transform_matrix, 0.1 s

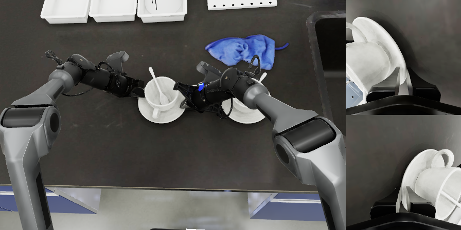R 438 41 25, 11 59 -80, 20 77 60, 9. L 476 183 26, 12 -63 -77, 23 77 -59, 11. Camera 13 -7 853, 43 9 -90, 6 -100 -7
right matrix: -0.974 0.198 0.113 0.438 0.226 0.772 0.594 0.041 0.030 0.604 -0.796 0.025; gripper: 0.009
left matrix: -0.965 0.229 0.125 0.476 0.102 0.772 -0.628 0.183 -0.240 -0.593 -0.768 0.026; gripper: 0.011

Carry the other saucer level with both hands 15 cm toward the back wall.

right matrix: -0.964 0.208 0.165 0.449 0.266 0.744 0.613 0.042 0.005 0.635 -0.772 0.035; gripper: 0.003
left matrix: -0.955 0.242 0.170 0.488 0.083 0.770 -0.633 0.182 -0.284 -0.591 -0.755 0.035; gripper: 0.000
